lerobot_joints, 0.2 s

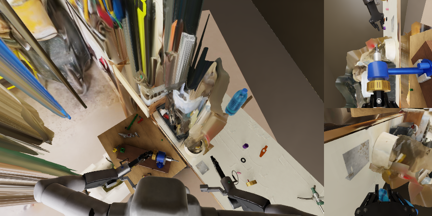R joints 7 97 -79 -126 -29 30 -35, 313 -286 69, 87 29 -40, 30 32 90, 18. L joints -45 68 110 -107 41 7 47, 318 87 99, 58 -81 -1, -1 1 -100, 24. Camera 37 12 1202, 47 2 -88, 5 -100 1
{"right_j1.pos": 6.6, "right_j2.pos": 96.8, "right_j3.pos": -78.7, "right_j4.pos": -125.7, "right_j5.pos": -28.9, "right_j6.pos": 30.1, "right_j7.pos": -35.4, "right_grip.pos": 26, "left_j1.pos": -44.8, "left_j2.pos": 67.9, "left_j3.pos": 110.0, "left_j4.pos": -107.2, "left_j5.pos": 41.4, "left_j6.pos": 6.9, "left_j7.pos": 47.3, "left_grip.pos": 34}

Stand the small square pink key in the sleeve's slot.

{"right_j1.pos": 7.5, "right_j2.pos": 97.8, "right_j3.pos": -77.8, "right_j4.pos": -126.0, "right_j5.pos": -26.9, "right_j6.pos": 29.9, "right_j7.pos": -33.1, "right_grip.pos": 25, "left_j1.pos": -44.8, "left_j2.pos": 67.9, "left_j3.pos": 110.0, "left_j4.pos": -107.2, "left_j5.pos": 41.4, "left_j6.pos": 6.9, "left_j7.pos": 47.3, "left_grip.pos": 0}
